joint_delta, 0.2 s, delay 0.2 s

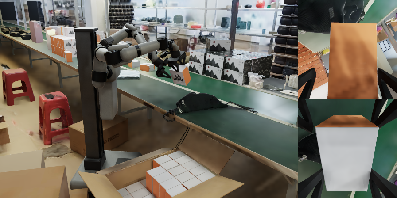R joints -85 59 -52 -101 7 -21 -74, 472 -92 721, 29 35 -89, 49 74 46, 62. L joints -118 42 -93 -121 -74 -18 -37, 431 -49 677, 84 -28 -47, 49 75 44, 87. Camera 455 -1688 1092, -10 93 -34, 99 11 0

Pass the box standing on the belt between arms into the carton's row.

R499540500518519523480460 L458616461438468489552503
